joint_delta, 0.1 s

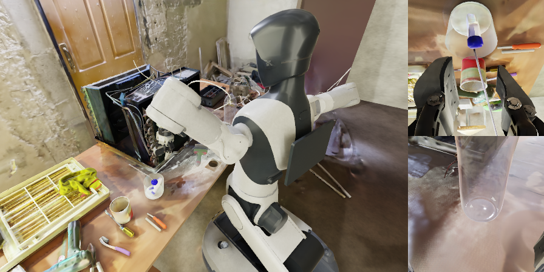R joints -29 19 -10 -129 -33 -17 -26, 340 -238 112, 68 72 -12, 73 -68 2, 126. L joints -94 -44 96 -131 -10 -46 -65, 239 384 179, -8 24 -97, -97 -23 3, 37. Camera -408 651 809, 63 -48 -61, -60 -80 0

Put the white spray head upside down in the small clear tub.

R500500500500500500500501 L492482480510464488502501
